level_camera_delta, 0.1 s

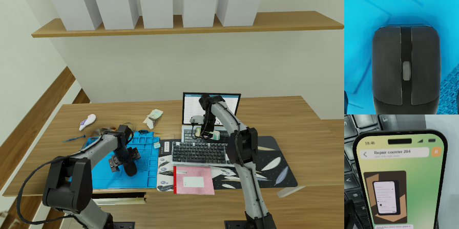R 184 748 523, 0 100 2, 26 -2 97, 98. L -251 766 333, 0 100 -2, 87 1 50, 98. Camera 806, -2 75 66, 100 2 0

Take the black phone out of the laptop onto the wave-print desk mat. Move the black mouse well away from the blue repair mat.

R508510498497501499500 L500512505501500500500
